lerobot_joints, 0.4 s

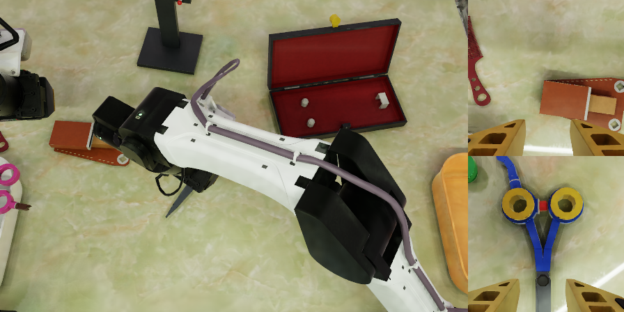R joints 58 133 112 -71 24 94, 294 32 54, 32 -25 -91, -59 -81 1, 33. L joints -3 86 67 -46 -1 -5, 356 298 142, 42 1 -91, 7 -100 2, 32. Camera 2 3 707, 42 -4 -91, -2 -100 4
{"right_j1.pos": 58.3, "right_j2.pos": 132.6, "right_j3.pos": 111.6, "right_j4.pos": -70.8, "right_j5.pos": 24.1, "right_j6.pos": 94.3, "right_grip.pos": 36, "left_j1.pos": -3.0, "left_j2.pos": 86.1, "left_j3.pos": 67.4, "left_j4.pos": -45.7, "left_j5.pos": -1.3, "left_j6.pos": -5.3, "left_grip.pos": 35}

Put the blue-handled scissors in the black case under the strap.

{"right_j1.pos": 58.3, "right_j2.pos": 132.0, "right_j3.pos": 110.6, "right_j4.pos": -70.3, "right_j5.pos": 24.1, "right_j6.pos": 94.2, "right_grip.pos": 37, "left_j1.pos": -3.0, "left_j2.pos": 86.1, "left_j3.pos": 67.4, "left_j4.pos": -45.7, "left_j5.pos": -1.3, "left_j6.pos": -5.3, "left_grip.pos": 34}
